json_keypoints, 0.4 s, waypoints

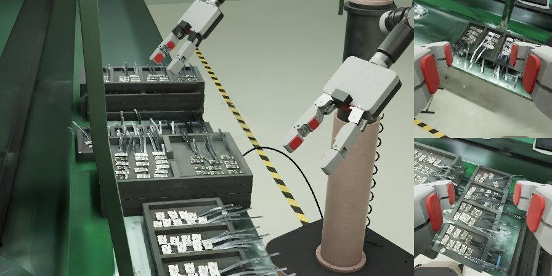R 525 -422 279, 73 -2 -68, -3 -100 0, 106. L 620 405 301, 75 0 -66, 1 -100 1, 105. Base. Camera 1452 1260 890, -50 -76 -42, -84 55 0
{"right": {"points": [437.2, -418.9, 361.0, 526.7, -358.8, 279.0, 523.3, -484.5, 279.5]}, "left": {"points": [529.9, 405.4, 380.6, 620.2, 342.6, 301.9, 619.6, 467.4, 300.6]}, "base": [0.0, 0.0, 0.000]}

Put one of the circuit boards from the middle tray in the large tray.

{"right": {"points": [437.0, -418.8, 361.0, 526.5, -358.5, 279.0, 523.2, -484.5, 279.5]}, "left": {"points": [529.8, 405.4, 380.6, 620.3, 342.3, 301.9, 619.4, 467.9, 300.6]}, "base": [19.4, 1.9, 0.030]}
